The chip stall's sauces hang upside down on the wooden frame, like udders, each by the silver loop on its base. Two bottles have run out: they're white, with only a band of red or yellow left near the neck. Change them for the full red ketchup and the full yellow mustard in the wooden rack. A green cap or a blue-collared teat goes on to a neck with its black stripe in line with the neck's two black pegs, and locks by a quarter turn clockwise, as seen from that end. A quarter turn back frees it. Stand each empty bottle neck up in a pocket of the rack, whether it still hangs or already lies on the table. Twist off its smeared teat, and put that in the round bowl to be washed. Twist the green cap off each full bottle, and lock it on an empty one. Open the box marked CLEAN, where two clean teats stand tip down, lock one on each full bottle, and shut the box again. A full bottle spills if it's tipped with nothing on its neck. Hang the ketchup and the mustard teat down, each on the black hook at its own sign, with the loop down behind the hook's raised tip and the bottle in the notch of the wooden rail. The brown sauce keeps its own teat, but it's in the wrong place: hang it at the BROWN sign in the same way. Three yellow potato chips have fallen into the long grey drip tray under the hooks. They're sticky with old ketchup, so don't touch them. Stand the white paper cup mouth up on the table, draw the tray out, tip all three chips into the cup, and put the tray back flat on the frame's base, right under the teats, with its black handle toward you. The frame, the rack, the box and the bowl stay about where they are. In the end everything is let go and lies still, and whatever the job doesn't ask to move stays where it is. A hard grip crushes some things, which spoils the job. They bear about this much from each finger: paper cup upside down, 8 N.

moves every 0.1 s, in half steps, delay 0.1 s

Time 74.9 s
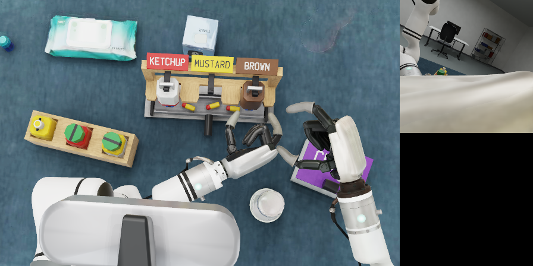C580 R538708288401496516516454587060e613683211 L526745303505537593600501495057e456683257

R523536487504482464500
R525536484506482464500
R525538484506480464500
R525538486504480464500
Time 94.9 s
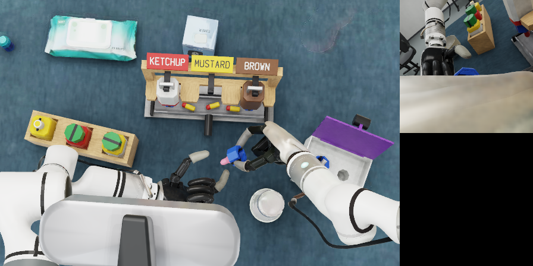C580 R519745283406533490511555582035e596651247 L506752279566496575563557448055e442680259

R494498500 L500502496
R498498502
L500502496
R498498504
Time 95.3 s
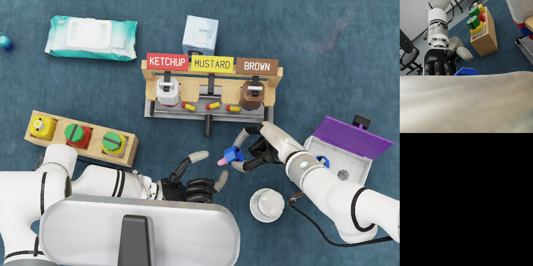C580 R518745283406532489509556582035e596651246 L506752279566495575563558448055e442680259

R498498504
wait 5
L510492505498502500500
L519484511496504502500
L533474518496504502500
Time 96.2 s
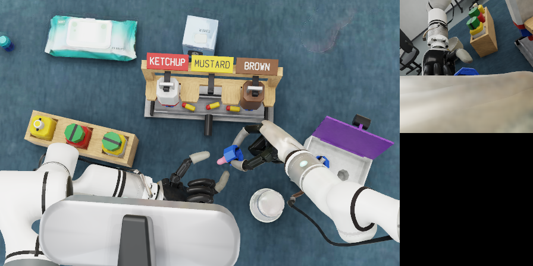C580 R518745283406532489509556583035e596651247 L507752279567497574562558446055e443679259

L541468521
L537472520
L527478518
L515488511500498500460
